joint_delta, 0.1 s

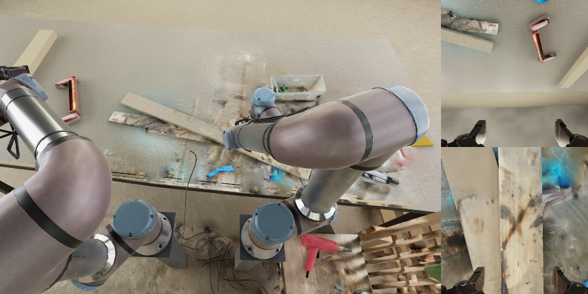R joints -68 -95 -137 -37 90 -41, 402 -188 63, 2 0 -100, -89 45 -2, 88. L joints 140 -100 112 -150 -128 33, 370 587 481, 85 3 -52, -1 100 4, 88. Camera -189 -41 976, 53 0 -85, 3 -100 2

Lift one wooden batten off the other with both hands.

R505485490514500484500
